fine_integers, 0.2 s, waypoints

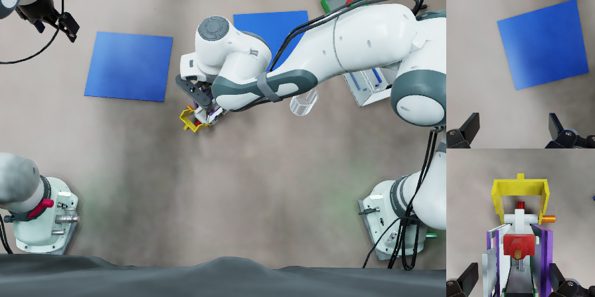R 303 23 105, -3 0 -100, 70 71 -2, 88. L 398 434 293, 0 0 -100, -32 -95 0, 88. Camera -172 1 1146, 29 0 -96, 1 -100 1
30338,2273,10488,-11841,-28858,188,8755,39807,43440,29291,-30991,5100,-38,8763

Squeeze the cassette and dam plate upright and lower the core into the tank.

30665,2977,9660,-11898,-29069,-43,8818,39789,43451,29294,-30992,5108,-39,8820
